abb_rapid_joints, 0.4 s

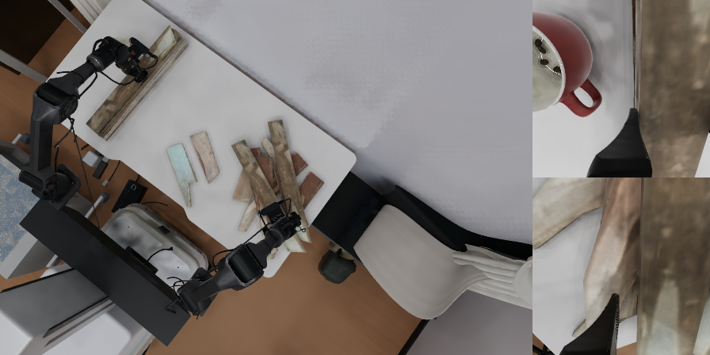R joints -19 129 -64 2 29 -84, 333 -410 58, -1 0 -100, 90 -43 -1, 88. L joints 9 143 -109 2 60 8, 472 370 99, -2 1 -100, -4 -100 -1, 61. Camera 356 -325 1443, 7 5 -100, 59 -81 0
T_ROB_R: MoveAbsJ [-18.8,129.1,-63.7,2.1,28.6,-83.6], vmax, fine, tool0;
T_ROB_R: g_MoveTo 88.4;
T_ROB_L: MoveAbsJ [8.7,143.0,-109.0,2.0,59.7,8.2], vmax, fine, tool0;
T_ROB_L: g_MoveTo 61.2;

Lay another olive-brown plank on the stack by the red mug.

T_ROB_R: MoveAbsJ [-18.3,130.6,-63.5,1.8,25.5,-82.8], vmax, fine, tool0;
T_ROB_R: g_MoveTo 88.2;
T_ROB_L: MoveAbsJ [8.4,144.4,-110.2,2.6,60.2,8.0], vmax, fine, tool0;
T_ROB_L: g_MoveTo 21.1;
